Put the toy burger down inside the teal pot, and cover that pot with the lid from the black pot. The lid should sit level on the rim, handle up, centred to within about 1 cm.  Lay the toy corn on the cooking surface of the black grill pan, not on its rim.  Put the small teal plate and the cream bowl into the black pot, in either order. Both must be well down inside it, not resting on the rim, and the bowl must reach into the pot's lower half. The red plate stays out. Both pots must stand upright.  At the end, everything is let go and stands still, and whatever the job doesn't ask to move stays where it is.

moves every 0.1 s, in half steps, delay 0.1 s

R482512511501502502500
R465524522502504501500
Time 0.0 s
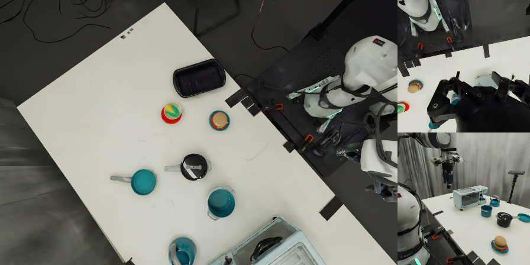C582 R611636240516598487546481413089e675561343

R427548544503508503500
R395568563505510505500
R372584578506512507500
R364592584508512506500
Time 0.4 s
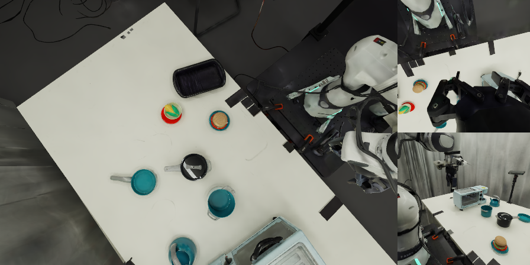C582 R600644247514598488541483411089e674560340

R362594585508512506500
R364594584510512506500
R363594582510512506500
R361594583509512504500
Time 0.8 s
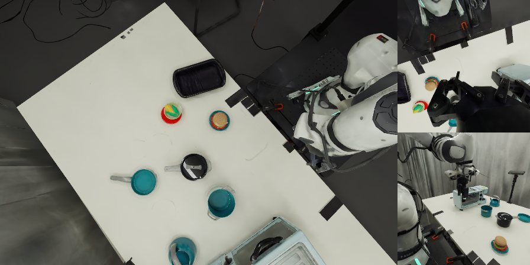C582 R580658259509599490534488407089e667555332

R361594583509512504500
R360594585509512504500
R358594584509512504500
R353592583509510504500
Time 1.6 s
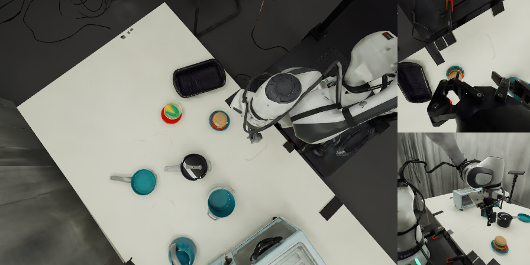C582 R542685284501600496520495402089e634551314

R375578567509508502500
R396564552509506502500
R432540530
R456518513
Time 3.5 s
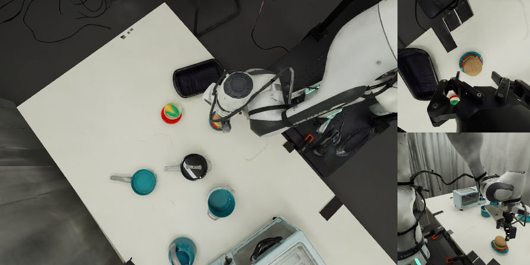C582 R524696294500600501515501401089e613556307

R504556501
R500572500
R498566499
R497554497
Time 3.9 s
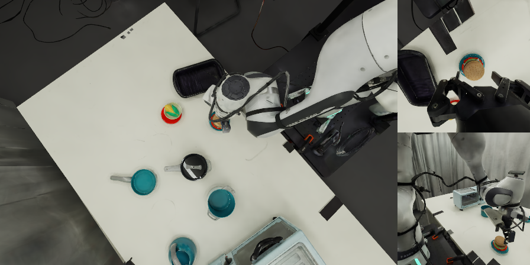C582 R525704294502600501515500401089e609558305

R496532495
R494514493
R493502491
R493498491
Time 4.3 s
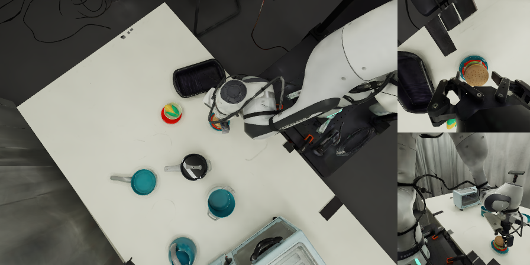C582 R526708295502600501515501401089e606560303

R494498493
R496500495
hold
hold
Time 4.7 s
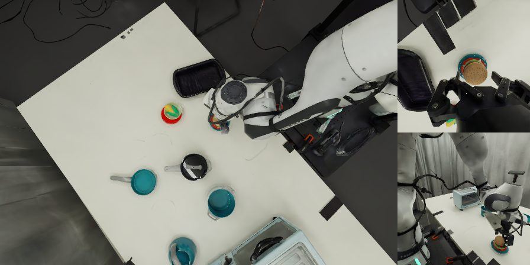C582 R524708294500600501515501401089e606560303

R504502501
R504502501
R504502501
R504502501
hold
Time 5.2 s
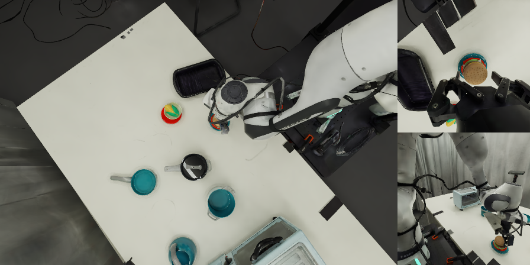C582 R525708294500600501515501401089e606560304

hold
hold
hold
R500498500498500501460
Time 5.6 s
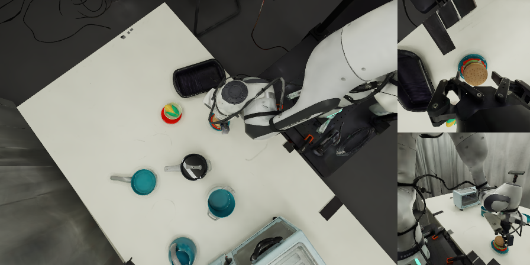C582 R525708294500600501515501401089e606560304

R500498500498500501460
R500498500500500500460
R500498500500498500460
R500498500500498500460
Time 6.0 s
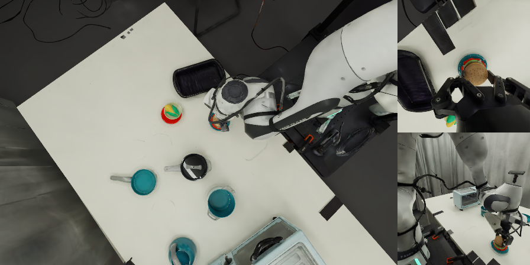C582 R525708294500600500515500401062e606560304

R502500501500498500460
R502500501500500500460
R502500501500500500460
hold
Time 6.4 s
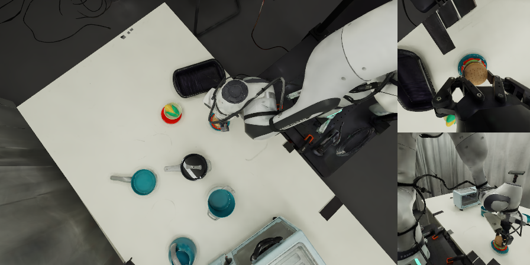C582 R525708294500600500515500401062e607559304

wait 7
R502478499
R502456499
R500438471
R500424442
R501406400
R499396365
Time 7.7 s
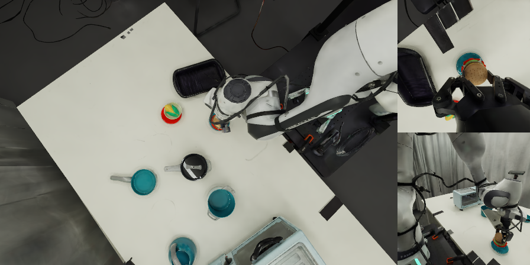C582 R525701289499600499517499401062e611557304

R497396343
R493402336
R492422334504504499490
R490440332505504496490
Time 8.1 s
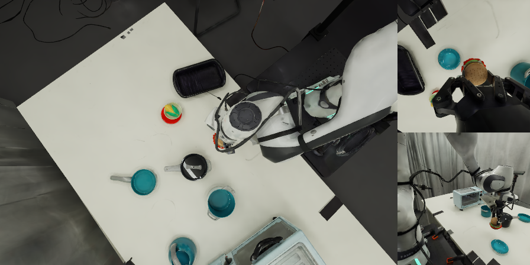C582 R526687264499600498517498402062e617555302

R487464329505504496490
R484482326508506498490
R478498321508506498490
R477506317508506498490
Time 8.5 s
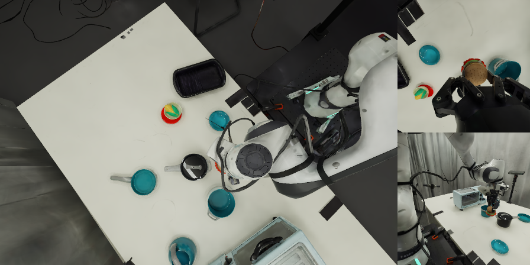C582 R527681238499600497517497402062e616557296

R476508320508504498490
R473508323508504498490
R473506354508504498490
R472506381508506498490
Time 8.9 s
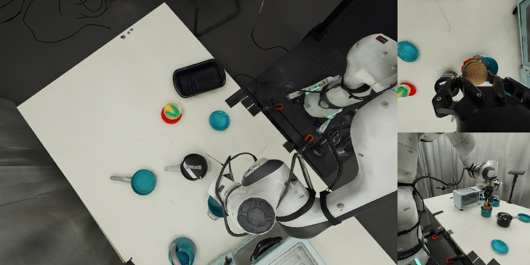C582 R527681213500600497518497402062e610562287

R475506426508506500490
R478504458508506500490
R482502480508504500490
R487498489508504500490
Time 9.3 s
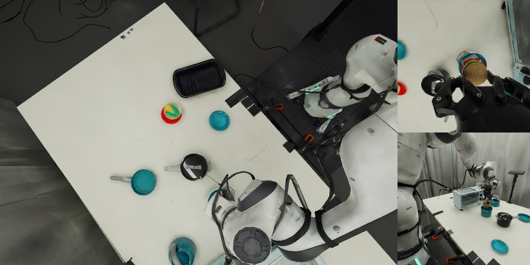C582 R525682205500600497517497402062e606567281

R489498491506504500490
R490498493506504500490
R491500492506504500490
R493500491
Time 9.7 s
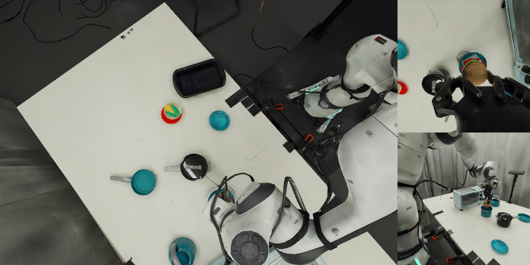C582 R525682205501600499516499401062e605568280

R496502493
R497500497
hold
R499498504
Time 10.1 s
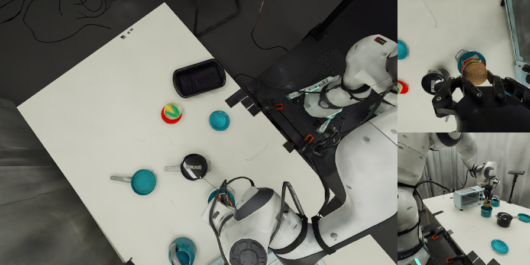C582 R524682204501600501515501401062e605569279

R501498504
R503498503
R503498503
R502498501
R502498501
R502498501
R503498503
R503498503
R503498503
R503498503
R503498503
R503498503
R503498503
R503500503
R503500503
hold
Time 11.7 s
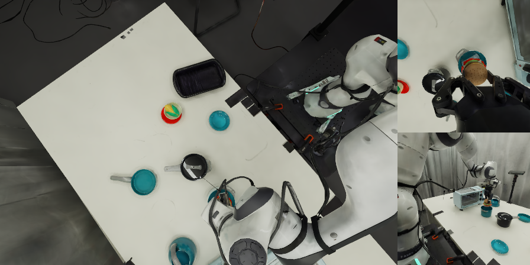C582 R524682204500600501515501401062e605569279

hold
R501526498
R498550494
R498588492
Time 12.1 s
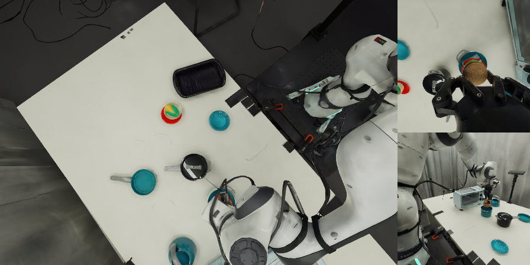C582 R525683205501600501515501401062e604569279

R493618490
R490628486
R488624487
R487594485
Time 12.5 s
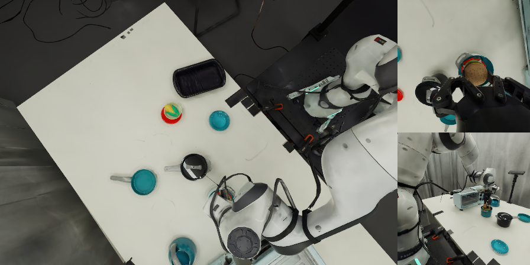C582 R526696206502600502515502401062e602572276

R485566483
R485538483
R485518483
R485510483
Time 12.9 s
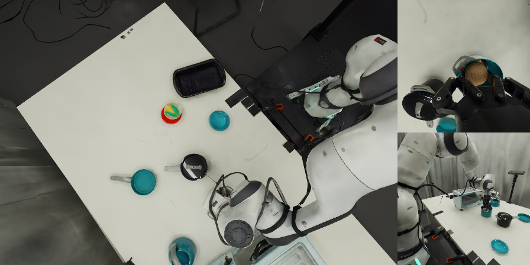C582 R526706206502600502515502401062e599576274

R485508483
R485508483
R485508483
R487510485
R490510488
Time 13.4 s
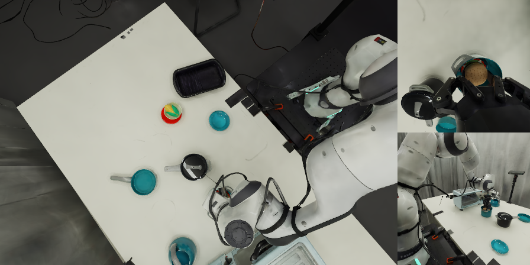C582 R525706205501600501515501401062e599577273

R493510491
R495506495
hold
hold
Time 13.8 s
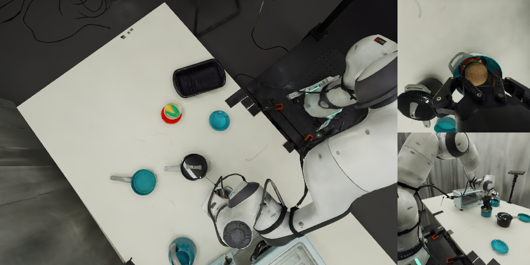C582 R524707204500600501515501401062e598578272

hold
R502498501
R504498501
R505498503
R505498503
R505498503
R505498503
R505498503
R505498503
R505498503
R503498503
R503498503
R503498503
R503496503500500500514
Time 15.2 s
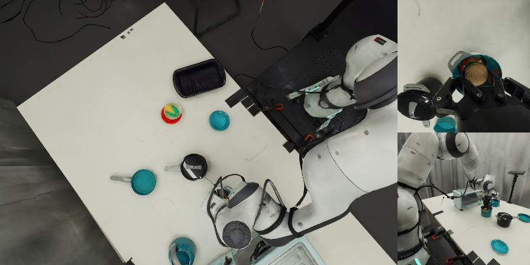C582 R524707203500600500515500401062e598578272

R503494503500500500507
R503492503500500500507
R502492501
R502478501
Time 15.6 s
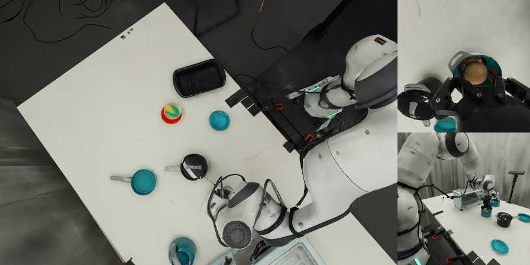C582 R524707204500600500515500401069e598578273

R503464503
R503444503
R503428503
R491422521500504500500
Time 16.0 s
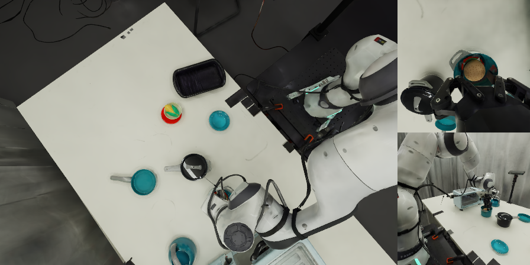C582 R524701203500600500515500401069e600575274

R478422540500508500500
R449438577502512499500
R429452608501512498500
R411470627501514498500
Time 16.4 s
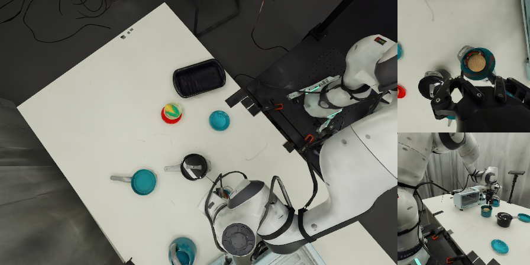C582 R518690211499600500511500401069e601571279

R403480636499514498500
R406486631499514498500
R412488621499512498500
R429488593499510498500
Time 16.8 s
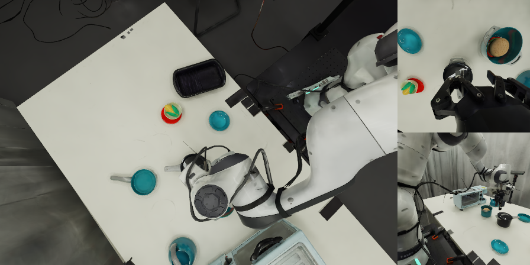C582 R503687232499600500503500400069e599570285

R442490566499508498500
R463494531
R479498508
R486502496
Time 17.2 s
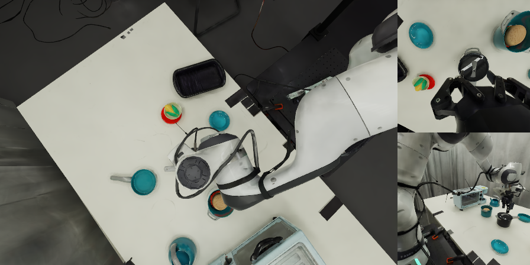C582 R497685242499600500500500400069e597570288

R490502493
R490504494
R490504494
R490504494
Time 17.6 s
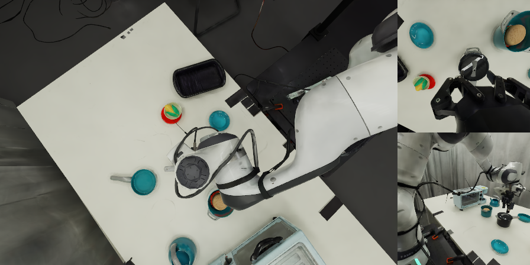C582 R497685241500600500500500400069e596570288

R490506494
R493506496
R495506497
hold
